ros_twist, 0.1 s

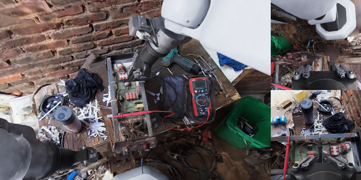R 442 -103 273, 8 41 -91, 98 -18 1, 9. L 238 66 245, -4 -33 -94, 7 94 -33, 39. Camera 171 -37 772, 41 -13 -90, -31 -95 0

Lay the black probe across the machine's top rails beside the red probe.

right_twist: {linear: {x: 0.016, y: 0.034, z: -0.060}, angular: {x: 0.03, y: 0.02, z: -0.08}}
right_gripper: {position: 0.000}
left_twist: {linear: {x: 0.000, y: 0.000, z: 0.000}, angular: {x: 0.00, y: 0.00, z: 0.00}}
left_gripper: {position: 0.041}
